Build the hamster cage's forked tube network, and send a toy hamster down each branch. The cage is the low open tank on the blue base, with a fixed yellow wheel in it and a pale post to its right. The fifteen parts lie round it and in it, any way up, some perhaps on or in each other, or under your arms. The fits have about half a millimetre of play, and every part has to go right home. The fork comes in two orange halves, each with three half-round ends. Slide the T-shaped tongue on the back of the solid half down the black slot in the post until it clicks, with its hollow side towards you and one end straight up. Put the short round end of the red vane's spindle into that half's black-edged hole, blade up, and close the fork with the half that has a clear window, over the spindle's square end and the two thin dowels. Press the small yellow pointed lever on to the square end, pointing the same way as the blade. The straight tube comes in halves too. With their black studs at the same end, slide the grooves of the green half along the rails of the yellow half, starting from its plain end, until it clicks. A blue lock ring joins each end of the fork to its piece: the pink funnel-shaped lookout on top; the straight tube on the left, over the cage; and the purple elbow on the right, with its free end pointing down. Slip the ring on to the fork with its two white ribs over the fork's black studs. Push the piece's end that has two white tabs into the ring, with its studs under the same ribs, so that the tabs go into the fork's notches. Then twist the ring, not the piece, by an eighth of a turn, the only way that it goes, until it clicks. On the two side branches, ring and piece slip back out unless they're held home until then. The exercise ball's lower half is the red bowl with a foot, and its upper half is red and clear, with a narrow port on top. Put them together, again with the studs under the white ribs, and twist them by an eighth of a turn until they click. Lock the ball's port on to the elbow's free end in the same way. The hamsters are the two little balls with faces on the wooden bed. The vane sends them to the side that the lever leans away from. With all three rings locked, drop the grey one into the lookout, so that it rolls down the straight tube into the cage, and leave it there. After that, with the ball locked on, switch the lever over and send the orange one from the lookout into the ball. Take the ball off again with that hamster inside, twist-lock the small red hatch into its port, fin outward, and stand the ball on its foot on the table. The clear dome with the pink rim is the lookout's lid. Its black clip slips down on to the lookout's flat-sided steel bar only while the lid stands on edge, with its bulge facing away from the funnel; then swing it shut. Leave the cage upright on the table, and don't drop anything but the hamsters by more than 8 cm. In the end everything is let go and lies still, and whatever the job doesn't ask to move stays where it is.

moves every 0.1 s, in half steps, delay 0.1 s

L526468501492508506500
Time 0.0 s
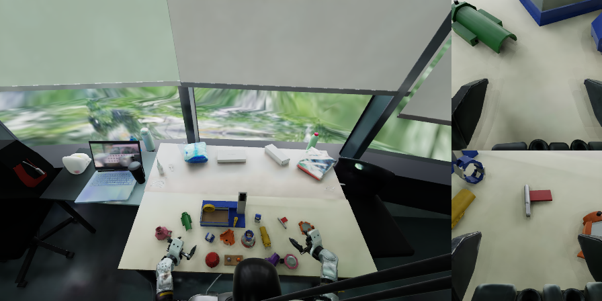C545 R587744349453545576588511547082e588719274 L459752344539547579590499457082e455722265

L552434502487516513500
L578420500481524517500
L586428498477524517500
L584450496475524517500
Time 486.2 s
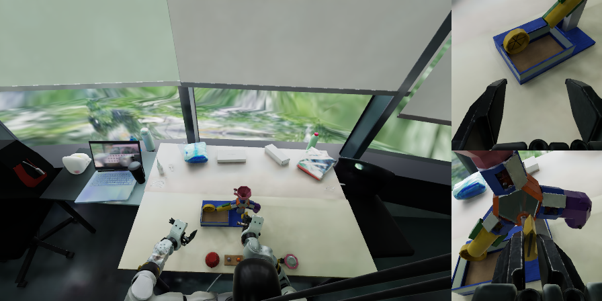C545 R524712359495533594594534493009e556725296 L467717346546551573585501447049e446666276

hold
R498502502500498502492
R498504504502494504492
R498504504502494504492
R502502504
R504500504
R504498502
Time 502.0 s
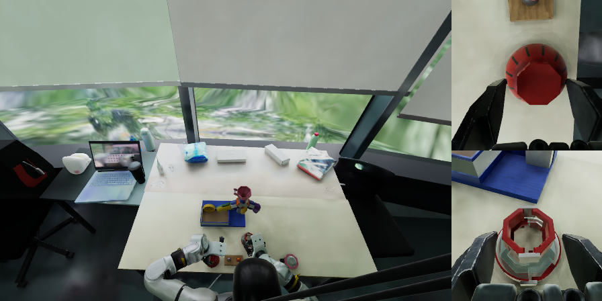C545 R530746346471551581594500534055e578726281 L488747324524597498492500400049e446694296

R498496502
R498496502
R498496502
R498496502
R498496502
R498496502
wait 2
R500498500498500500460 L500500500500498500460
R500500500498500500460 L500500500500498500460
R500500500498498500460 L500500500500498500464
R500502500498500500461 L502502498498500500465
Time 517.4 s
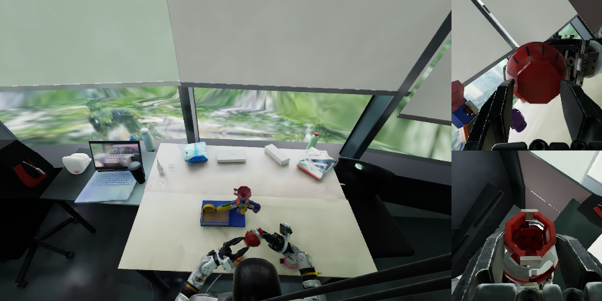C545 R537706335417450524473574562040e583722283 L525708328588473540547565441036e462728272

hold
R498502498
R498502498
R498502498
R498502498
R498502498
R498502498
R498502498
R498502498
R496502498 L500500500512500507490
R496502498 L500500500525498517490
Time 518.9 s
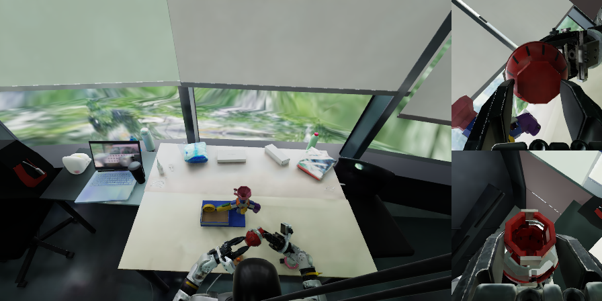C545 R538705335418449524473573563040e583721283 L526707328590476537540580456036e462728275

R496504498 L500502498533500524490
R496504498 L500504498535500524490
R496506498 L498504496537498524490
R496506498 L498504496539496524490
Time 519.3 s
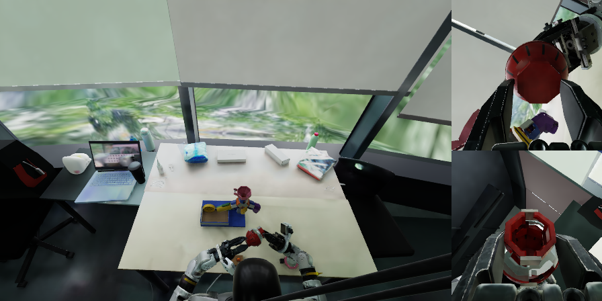C545 R538705335418449524473573563040e583721283 L526707328592481534529592475036e461727277

R496506498 L498504498531494519490
R496504498 L500502498525494517490
R496504498 L500500498517494513490
R496504498 L500500498513496511490
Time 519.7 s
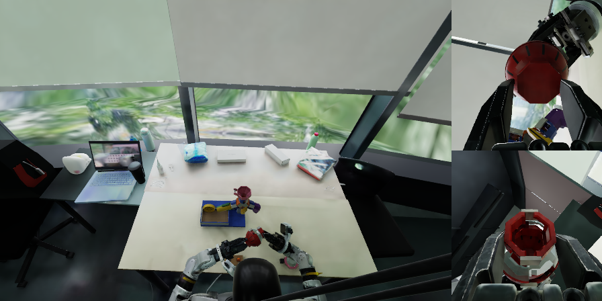C545 R538705335417449524473573562040e583721283 L526707328593485534519598492036e460726278

R496504498 L500502498508500510490
R496504500 L500502498506502508490
R496504500 L500502498504502506490
R496506500
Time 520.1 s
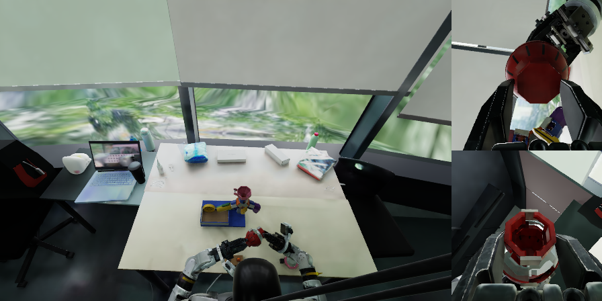C545 R538705335418449524473573563040e583721283 L526707328593487534515599497036e460726278

R496504500
R496504498
R496504498
R496504498
R496504498
R496504498
R496504500 L498504498502500504490
R496504498 L498504498506500506490
R496504500 L498502498508500508490
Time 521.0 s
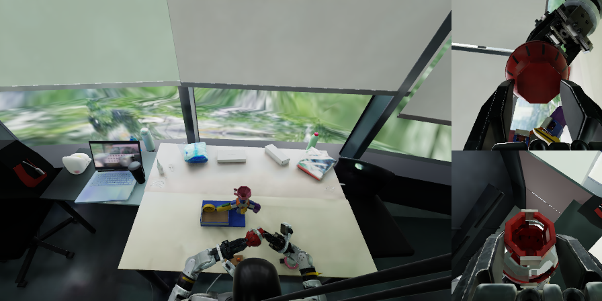C545 R538705335418449524473573562040e583721283 L526707328593487534514599498036e460726278

R496502498 L500502498508500510490
R496504498 L500502498506500508490
R496504500 L500502498504500506490
R496504500
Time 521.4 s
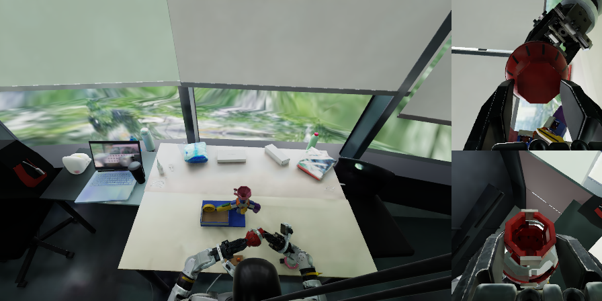C545 R538705335418449524473573562040e583721283 L526707328593488534512599502036e460726279

R496504500
R496504500
R496504500
R496504500
R496504500
R496504500
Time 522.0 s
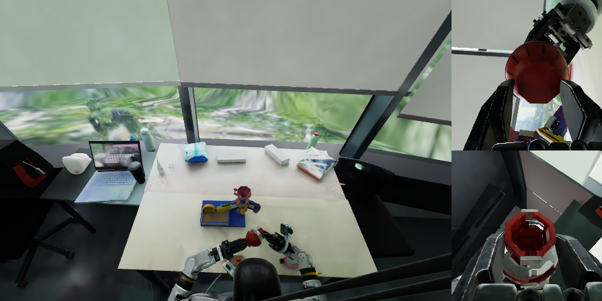C545 R538705335418449524473573563040e583721283 L526707328593488534511599502036e460726279

hold
R498502500498500500514 L500500500
R498502500498500500513 L500498500502498500490
R498502500500500500510
R502498500 L498490500502498492490
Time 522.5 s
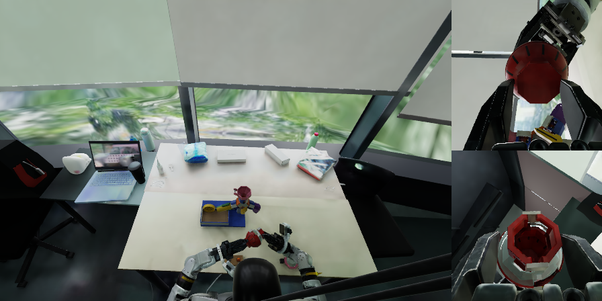C545 R537706335417450524473575561051e583722283 L526709328594492534507600504036e459726279

R514504497 L498490502500500492490
R524508495 L498490500500500492490
R528512495 L498492500498500492490
R522510499 L498492502498498492490
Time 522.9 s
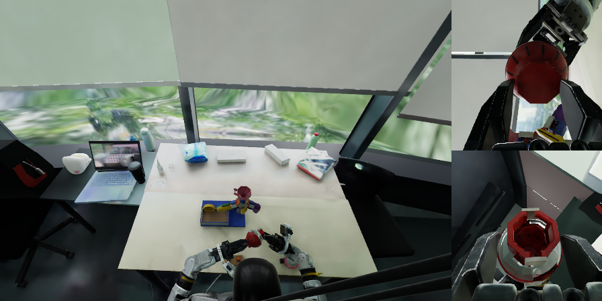C545 R538707334417449523472574561051e583721282 L526708328594492534507600505036e460726279

R518508499 L498492502498498492490
R520508499 L498492502498500492490
R522510497 L498492502498500492490
R522510497 L498492502498500492490
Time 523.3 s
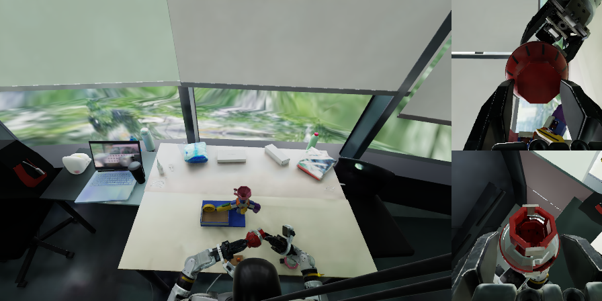C545 R541708334417449523472574562051e584721282 L526708328594492534507600505036e460726279

R520510497 L498490502498500492490
R518508499 L498490500498500492490
R512506499 L498492500498500492490
R510504500 L498492500498498492490
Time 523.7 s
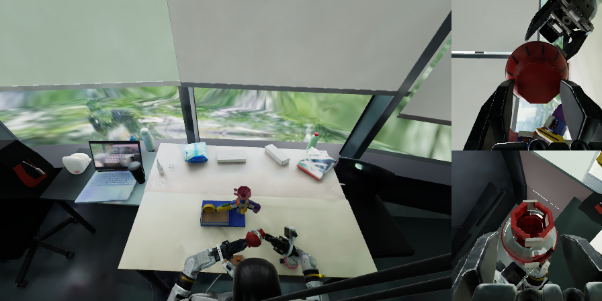C545 R543709333417449523472574561051e585721281 L526708328594492534507600504036e460726279

R508502502 L498494500498498494490
R508502502 L498494500
R508502502 L500492500
R506500502 L500494500
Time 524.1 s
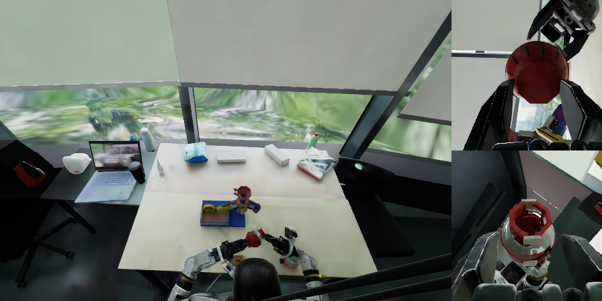C545 R543710333417449523472574561051e585720281 L526708328594491534508600504036e460726278

R506500502 L498494500
R506500502 L498494500
R506500502 L500494500
R506500502 L500494500
R506500502 L498494500
R504500500 L498494500
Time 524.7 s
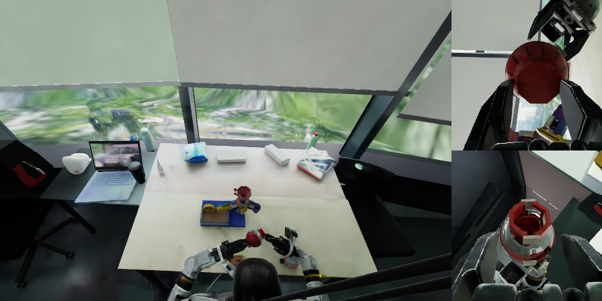C545 R543709333417449524473574562051e585720281 L526708328594491534508600504036e460726278

L498494500
L498494500
L500494500
L500494500
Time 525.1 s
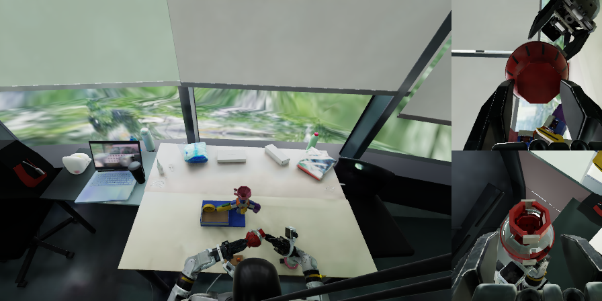C545 R544710333417449524473574562051e585720281 L526708328593491534508600504036e460726278

L500494500
L500496500
L500496500
hold
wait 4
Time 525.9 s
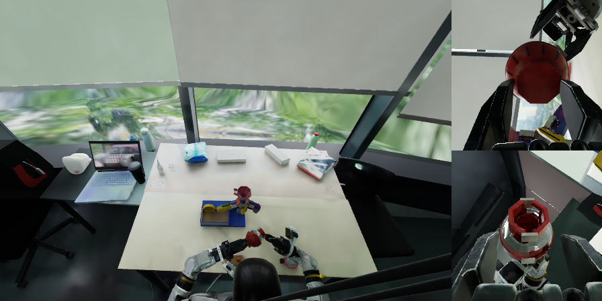C545 R544710333417449524473574562051e585721281 L526707328593490534509599504036e460726278

hold
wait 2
R478504493492508502528 L480502503495496486490
R457508486486514505528 L462504506491490476490
R461500486490512506516 L464504506493492480490
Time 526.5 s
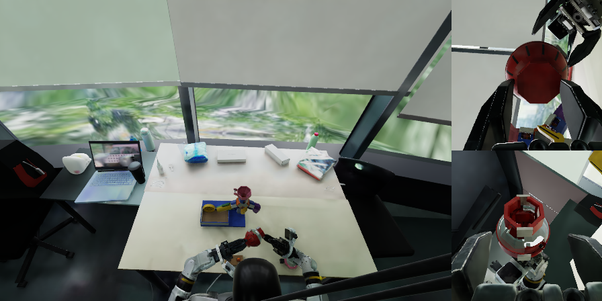C545 R542711332418450529475576560070e584722279 L524708328592486537515599502036e460726277

R463494488494510504500 L470498505495492482490
R465498490492510504500 L472498503495494484490
R463500488492510504500 L472502503493492484490
R470498491494508504500 L476500503495494486490
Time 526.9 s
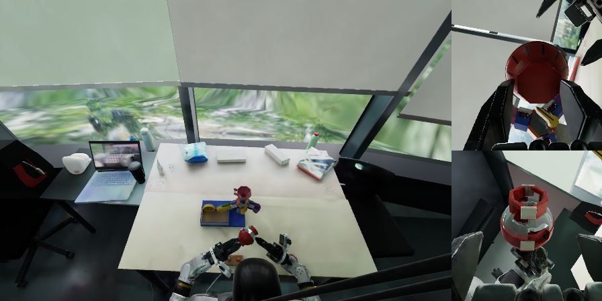C545 R536712330422451538477579557079e581726272 L518708329588477543526597498036e460727272

R478498493496506504500 L484500501498496490490
R480500493496504504500 L492500500
R478502491494502502500
R475502489494502502500
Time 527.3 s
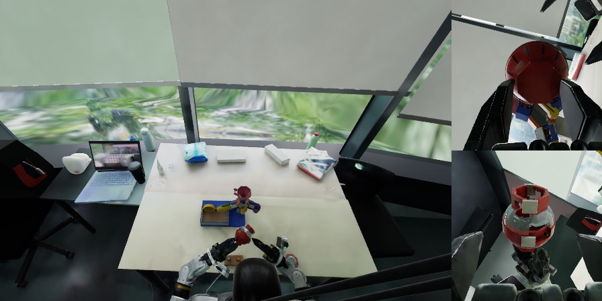C545 R533711330424451543479580556079e578728268 L516708330585473545532595497036e460727270

R477502489494502504500e473514483
R478502491494502504500e471514483
R482504493
R486504493
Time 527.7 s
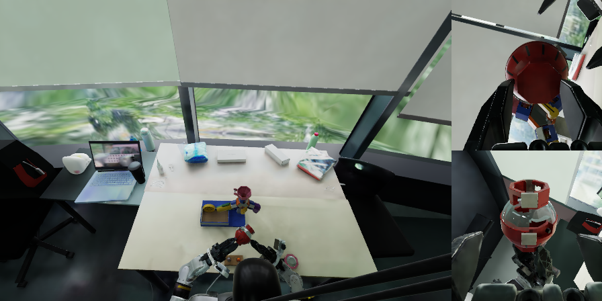C545 R530711329427450547479582554079e575730265 L516708330585473545532595497036e460727270

R490504494
R490504494
R492504494
R492504494
R492504494
R492504494
R492504494
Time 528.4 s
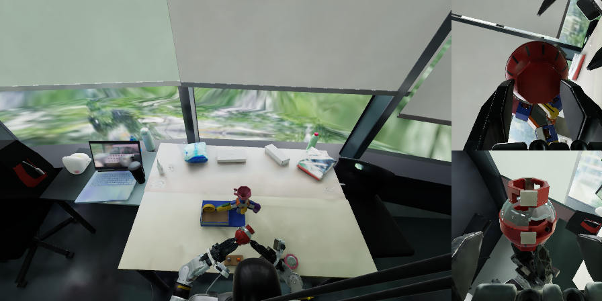C545 R529711328427451547480582553079e574730265 L516708329585473545532595497036e460727270

R492502496
R494500496
R496500498
R496500498
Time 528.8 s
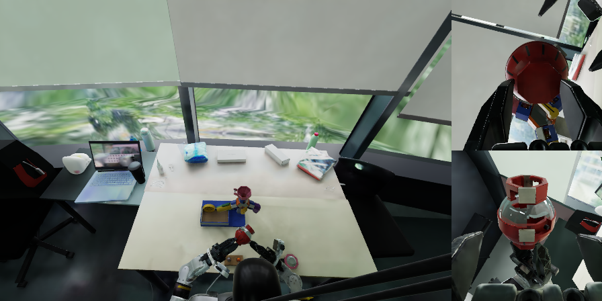C545 R529712328426451547480582553079e574730265 L516708329585473545532595497036e460727270

R496500498
R496500498
R496500498
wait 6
R482488509
R467476520498502500500
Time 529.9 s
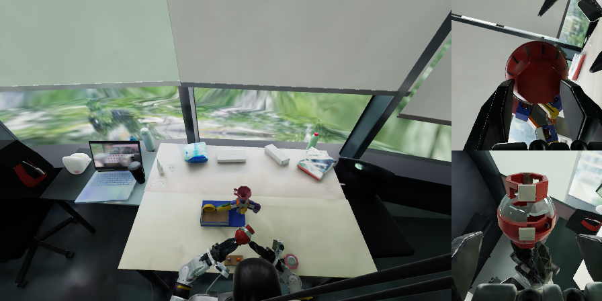C545 R528712328426451547479582553079e573730265 L516708329585473545532595497036e460727270

R465474522
R477480515
R486488511
R488490509
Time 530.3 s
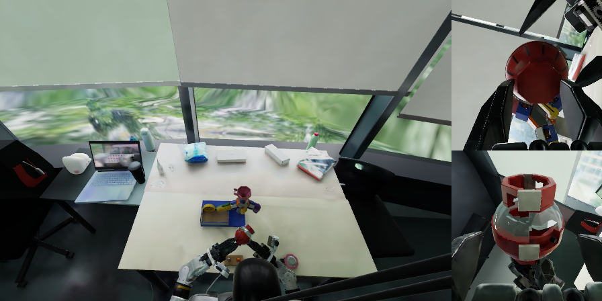C545 R523708331426452547480583553079e570732268 L516708329585473545532595497036e460727270

R488490509
R488488509
R490488508
R490488508
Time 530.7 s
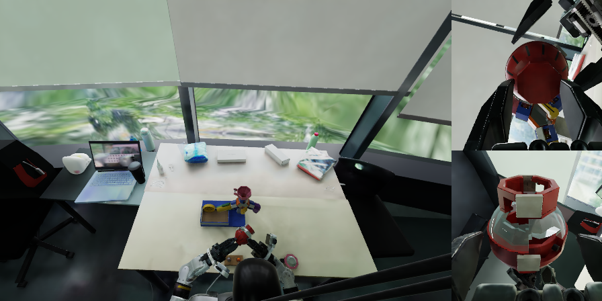C545 R521707332426452548481583553079e569732269 L516708329585473545532595497036e460727270

R494492504
R498496502
R498496500
R500496502
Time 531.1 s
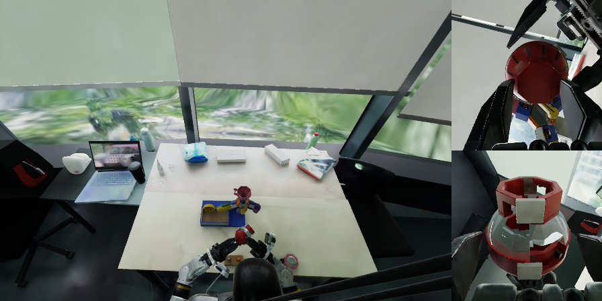C545 R520706333426452548480583553079e569732270 L516708329585473545532595497036e460727270

hold
hold
hold
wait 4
R500500500500500500460
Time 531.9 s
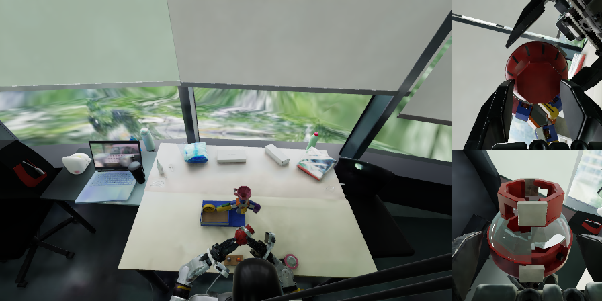C545 R520706333426452548480583552079e569732271 L516708329585473545532595497036e460727270

R498500500500500500460
R498500500500500500460
R500500500500500500460
R500500500500500500460
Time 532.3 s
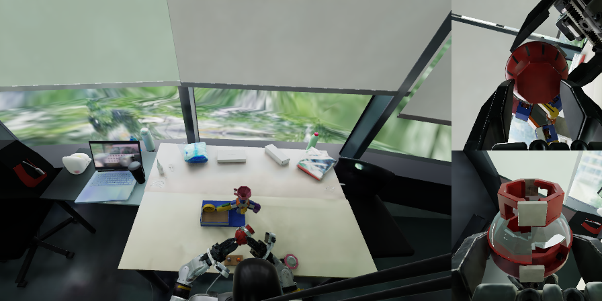C545 R520706333426452548480583552066e569732271 L516708330585473545531595497036e460727270

R500500500
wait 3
L500500500500500500540
L500500500500500500540
L500500500500500500535
L500500500500500502515
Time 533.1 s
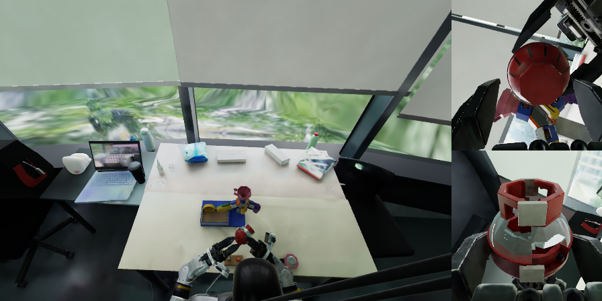C545 R520706333426452548480583552066e569732271 L516708329585473545532595497067e460727270

hold
hold
hold
hold
hold
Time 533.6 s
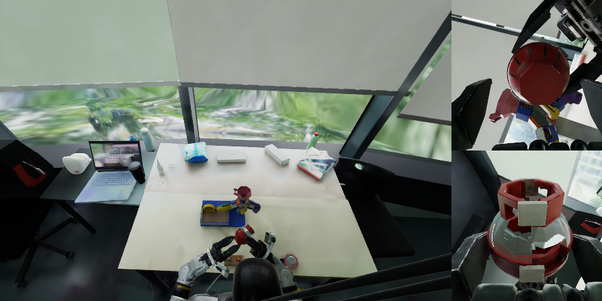C545 R520706333426452548480583552066e569732271 L516708329585473545531595497076e460727270

hold
L488504495
L480508491
L477508487
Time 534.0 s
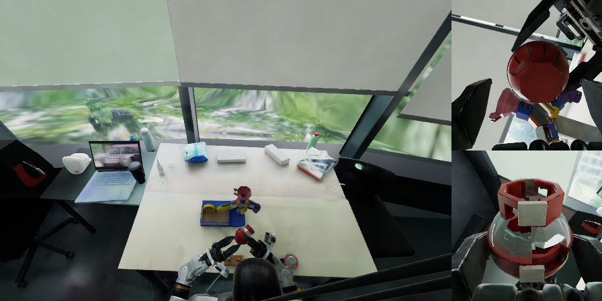C545 R520706333426452548480583552066e569732271 L515708329585474545531595498076e460727270

L484506493
L486504493
L486506495
L484508493
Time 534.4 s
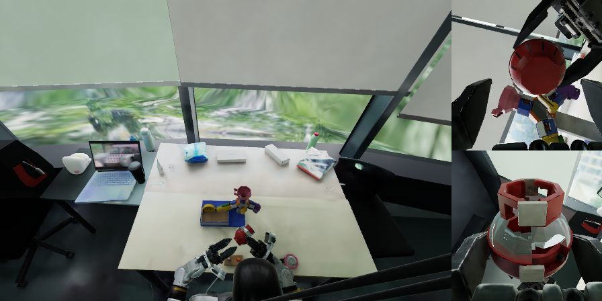C545 R520706333426452548480583552066e569732271 L512709327585473545531595498076e458725268

L484506493
L484506493
L486506495
L492504498
